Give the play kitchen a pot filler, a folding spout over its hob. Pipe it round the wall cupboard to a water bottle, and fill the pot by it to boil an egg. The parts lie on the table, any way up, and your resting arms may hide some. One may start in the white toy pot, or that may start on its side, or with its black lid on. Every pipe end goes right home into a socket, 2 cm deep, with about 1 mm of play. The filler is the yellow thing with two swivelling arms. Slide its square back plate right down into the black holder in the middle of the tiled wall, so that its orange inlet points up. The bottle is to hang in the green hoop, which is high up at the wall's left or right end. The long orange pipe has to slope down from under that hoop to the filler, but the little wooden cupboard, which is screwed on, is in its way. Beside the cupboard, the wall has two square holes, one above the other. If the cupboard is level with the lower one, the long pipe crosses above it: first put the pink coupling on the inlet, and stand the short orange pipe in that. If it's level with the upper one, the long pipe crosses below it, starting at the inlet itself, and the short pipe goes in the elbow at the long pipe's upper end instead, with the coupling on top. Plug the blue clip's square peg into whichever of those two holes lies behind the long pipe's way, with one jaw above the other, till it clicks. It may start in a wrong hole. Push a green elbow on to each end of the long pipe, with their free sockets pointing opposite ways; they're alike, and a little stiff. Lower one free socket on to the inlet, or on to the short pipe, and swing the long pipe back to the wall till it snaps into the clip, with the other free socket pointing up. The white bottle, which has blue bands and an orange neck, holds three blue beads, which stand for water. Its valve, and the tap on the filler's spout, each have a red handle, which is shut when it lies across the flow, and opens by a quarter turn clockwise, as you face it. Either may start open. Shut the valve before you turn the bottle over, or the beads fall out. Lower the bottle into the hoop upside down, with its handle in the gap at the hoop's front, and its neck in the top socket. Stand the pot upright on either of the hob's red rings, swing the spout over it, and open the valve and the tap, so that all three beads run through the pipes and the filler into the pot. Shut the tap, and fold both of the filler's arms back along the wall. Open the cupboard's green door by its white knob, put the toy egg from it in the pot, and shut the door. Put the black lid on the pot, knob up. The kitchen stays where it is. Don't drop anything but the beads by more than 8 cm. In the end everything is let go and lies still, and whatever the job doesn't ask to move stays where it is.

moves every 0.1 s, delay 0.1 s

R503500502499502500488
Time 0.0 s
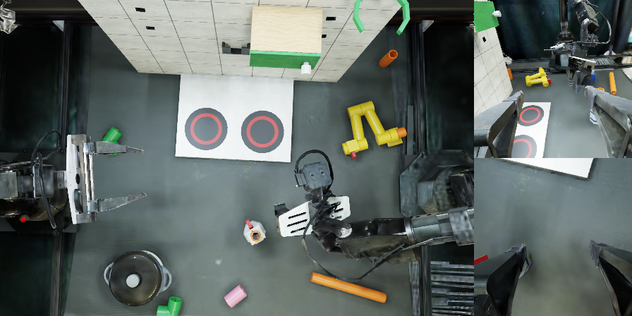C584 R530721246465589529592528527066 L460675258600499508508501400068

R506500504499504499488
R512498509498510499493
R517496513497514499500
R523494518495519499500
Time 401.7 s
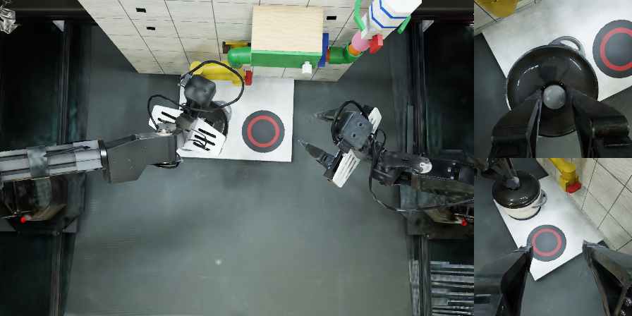C584 R535694283427555540549501587052 L480719289520591537591497459026

R502518499499500495500
R502517499499500495500
R502517499498500495500
R502518499498500495500
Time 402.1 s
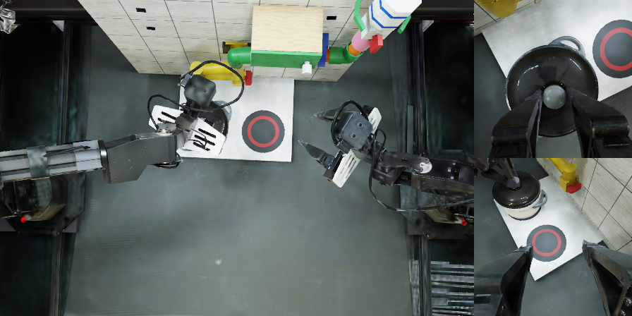C584 R535694283427555540549501587052 L480719289520591537591497459026

R502517500498501495500
R502517499499500495500
R502517500499500495500
R502517500499500495500
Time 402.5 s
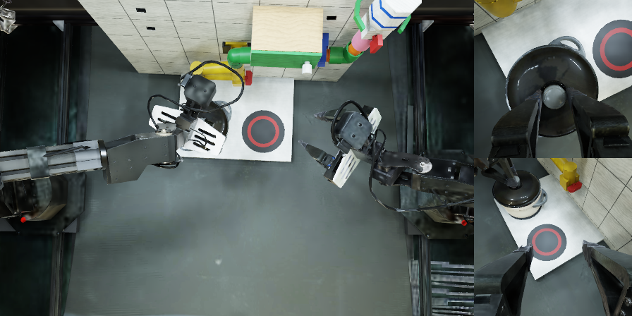C584 R535694283427555540549501587052 L480719289520591537591497459026

R502518500498501495500
R502518499498500495500 L500500502
R502518500498501495500 L501500503502501500500
R502517500499500495500 L501499503
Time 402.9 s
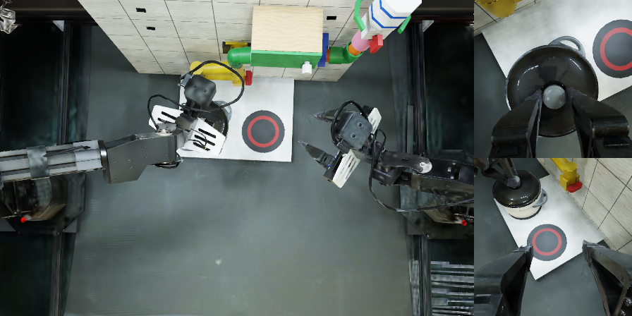C584 R535694283427555540549501587052 L480719289520591538591497459026

R502517499499500495500 L501499502
R502517500498501495500 L501502501
R502517499498500495500 L502504500500500500500
R502517499499500495500 L502504500
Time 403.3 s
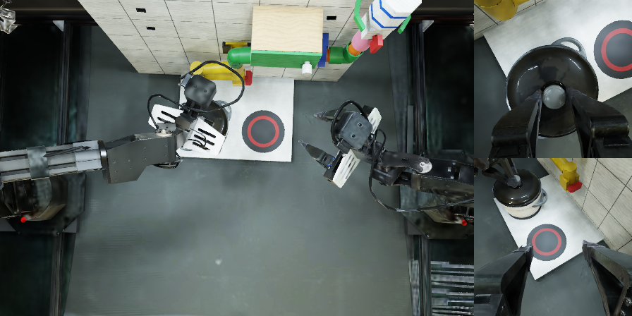C584 R535695283427556540549501587052 L480719290520590538591498458026

R502516500499501496500 L501504500
R502516500499501496500 L501504501
R502517499498500495500 L501505502500500501500
R502518498498500495500 L501506502
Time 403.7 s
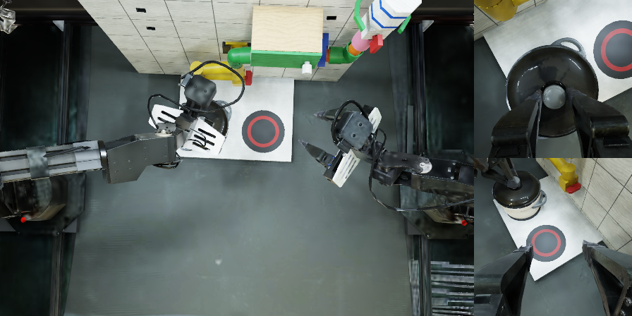C584 R535694283427555541549501587052 L480719290520590539591498458026

R502517499498500495500 L501508501500500502500
R502517499499500495500 L500508502
R502517499498500495500 L501507501
R502517499499500495500 L500507502
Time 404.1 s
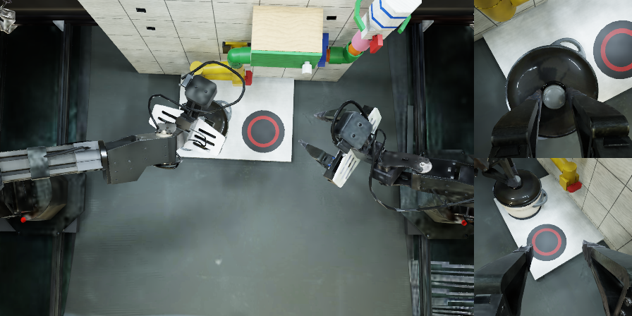C584 R535694283427555540549501587052 L480719290520590539590498457026

R502517499498500496500 L500507502
R502517500499501495500 L500507502
R502517499498501495500 L500507501
R502517499498501495500 L500507502
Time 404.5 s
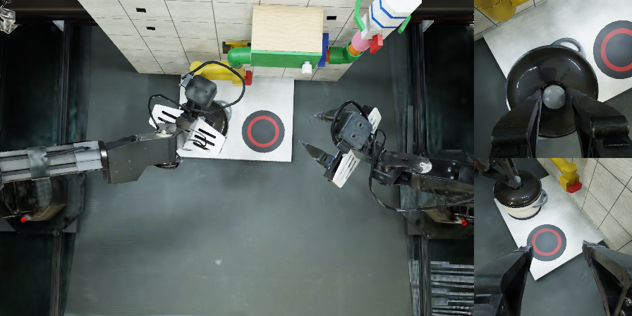C584 R535694283427555541549501587052 L480719290520590539590498457026

R502517498498500495500 L500507502
R501516499499500496500 L500506502
R501516499499500496500 L500507502
R501517498498499495500 L500507502
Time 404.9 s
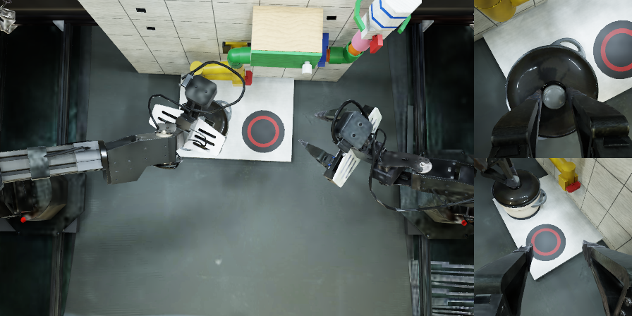C584 R535694283427555541549501587052 L480719290520590539590498457026

R502518498498500495500 L500507502
R502518499498500495500 L500507501
R502517499499500495500 L500507502
R502517500499500495500 L500507502
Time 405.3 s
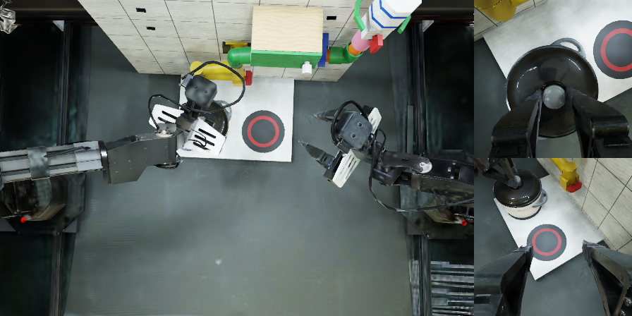C584 R535694283427555540549501587052 L480719290520590539590498457026

R502517499499500495500 L500507502
R503518499498501495500 L500507502
R503518499498501495500 L500507502
R502518499498500495500 L500507501
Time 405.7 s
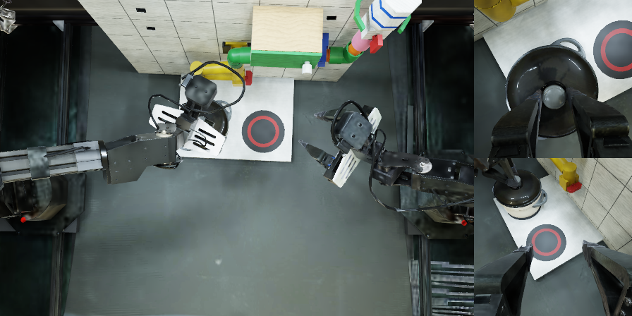C584 R535694283427555541549500587052 L480719290520590539590498457026

R502518499498500495500 L501506502
R502517499498500496500 L500507501
R502517499499500495500 L500506501
R502517500499501495500 L500507502
